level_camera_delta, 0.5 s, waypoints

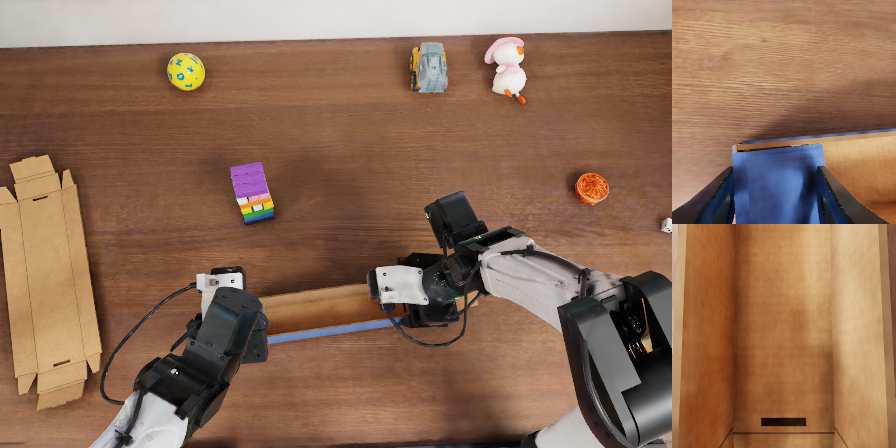R 100 882 214, -50 87 -7, -14 0 99, 61. L -139 846 184, 6 83 56, 99 -11 6, 45. Camera 896, 0 93 37, 100 0 0

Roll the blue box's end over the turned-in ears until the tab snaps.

R503502499501498499496 L499501499503493503501
